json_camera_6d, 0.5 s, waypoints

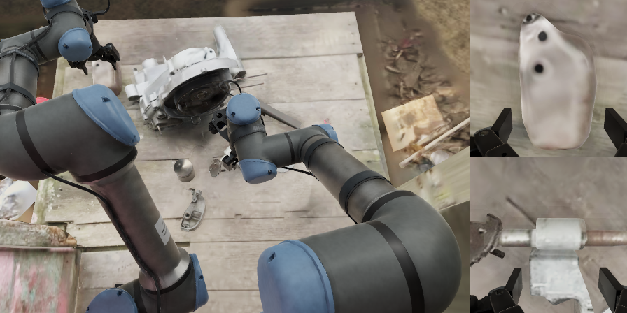R 20 3 1014, 0 35 94, 67 -69 26, 74. L -442 -285 1094, -1 36 93, 98 -19 8, 88. Camera 979, 0 -35 -94
{"right": {"position": [0.020, 0.003, 1.014], "rotation": [-0.740, -0.629, 0.238, 0.673, -0.692, 0.261], "gripper": 0.074}, "left": {"position": [-0.442, -0.285, 1.094], "rotation": [-0.202, -0.914, 0.351, 0.979, -0.186, 0.078], "gripper": 0.088}}

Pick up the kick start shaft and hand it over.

{"right": {"position": [0.020, 0.006, 1.020], "rotation": [-0.743, -0.625, 0.239, 0.669, -0.695, 0.263], "gripper": 0.074}, "left": {"position": [-0.442, -0.287, 1.092], "rotation": [-0.201, -0.916, 0.348, 0.980, -0.185, 0.080], "gripper": 0.088}}
